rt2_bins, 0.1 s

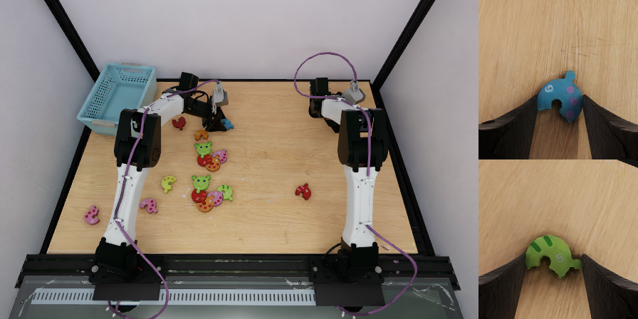R 536 -396 19, 32 -81 -50, -93 -36 -1, 61. L 523 52 19, 8 -86 -50, -100 -9 0, 50. Camera -119 -3 849, 50 0 -86, 0 -100 0

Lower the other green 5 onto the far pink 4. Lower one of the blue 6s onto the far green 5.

0 129 128 140 128 124 128 118 128 128 139 128 125 128 148
